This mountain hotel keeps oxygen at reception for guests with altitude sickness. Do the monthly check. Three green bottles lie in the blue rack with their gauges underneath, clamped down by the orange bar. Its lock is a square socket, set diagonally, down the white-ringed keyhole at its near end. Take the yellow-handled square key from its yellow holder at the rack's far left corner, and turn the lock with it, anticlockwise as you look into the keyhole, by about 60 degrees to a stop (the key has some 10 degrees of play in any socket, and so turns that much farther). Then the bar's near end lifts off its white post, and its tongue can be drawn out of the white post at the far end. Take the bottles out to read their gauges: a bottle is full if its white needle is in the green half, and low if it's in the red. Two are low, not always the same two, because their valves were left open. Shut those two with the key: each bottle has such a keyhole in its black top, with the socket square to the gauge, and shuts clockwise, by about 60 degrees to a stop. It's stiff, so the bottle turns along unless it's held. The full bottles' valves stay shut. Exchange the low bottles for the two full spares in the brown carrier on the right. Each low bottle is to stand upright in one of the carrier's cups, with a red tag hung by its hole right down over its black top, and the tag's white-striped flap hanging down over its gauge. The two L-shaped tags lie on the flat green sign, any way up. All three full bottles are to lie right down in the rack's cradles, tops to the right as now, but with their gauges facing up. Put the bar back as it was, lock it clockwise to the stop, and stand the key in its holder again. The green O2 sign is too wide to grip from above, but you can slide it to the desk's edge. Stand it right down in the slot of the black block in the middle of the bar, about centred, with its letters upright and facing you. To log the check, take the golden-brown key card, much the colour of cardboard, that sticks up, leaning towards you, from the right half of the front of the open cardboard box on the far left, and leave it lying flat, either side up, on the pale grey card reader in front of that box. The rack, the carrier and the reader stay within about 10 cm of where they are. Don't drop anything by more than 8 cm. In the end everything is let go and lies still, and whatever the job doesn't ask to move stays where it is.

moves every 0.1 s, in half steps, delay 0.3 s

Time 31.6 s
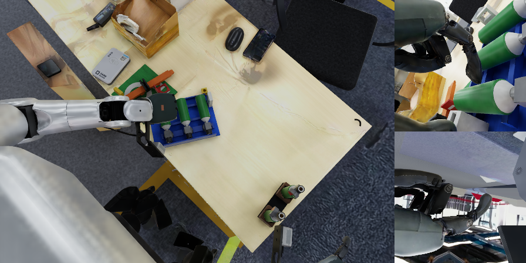C573 R577682229548582532564443551097e492665165 L469709327476592530404482477046e392654306

L506496500
L504496499
L503496500
hold
hold
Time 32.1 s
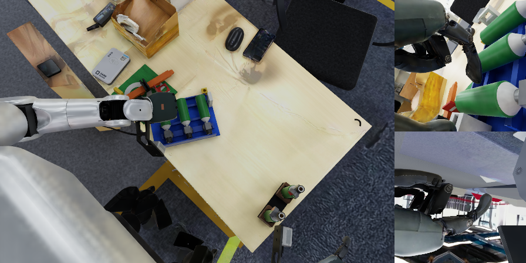C573 R577682229548582532564443551097e492665165 L469708327476592530404483477046e392654307

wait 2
L508508503501500499500
L517516506503498497500
L520532506503498497500
L518542507504500496500e521500507
L507540504e515496513
